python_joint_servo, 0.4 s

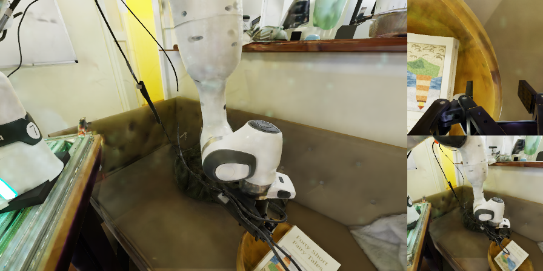R joints -15 62 -2 -110 1 174 -33, 513 -170 115, 1 -4 -100, -30 95 -4, 58. Camera 285 -410 609, 29 83 -48, 94 -34 -2
arm.servo_j([-0.254, 1.090, -0.041, -1.916, 0.021, 3.034, -0.580])
arm.gripper.move(0.058)

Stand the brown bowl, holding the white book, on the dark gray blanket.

arm.servo_j([-0.254, 1.091, -0.041, -1.912, 0.021, 3.034, -0.580])
arm.gripper.move(0.000)
